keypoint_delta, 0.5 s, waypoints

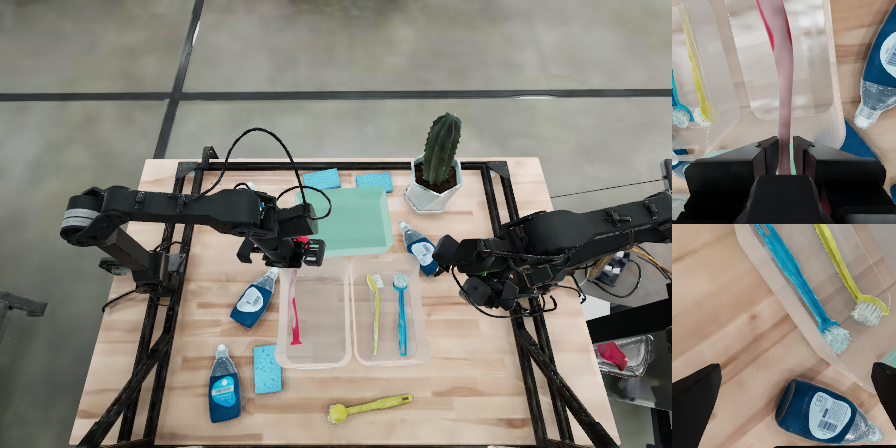R 247 757 211, -34 94 -7, -80 -25 54, 79. L -96 773 259, 27 96 -10, -94 29 17, 10. Camera 928, -1 91 42, 100 1 0

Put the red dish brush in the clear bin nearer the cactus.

R500500500503501498496499503 L626526451534490545514492559
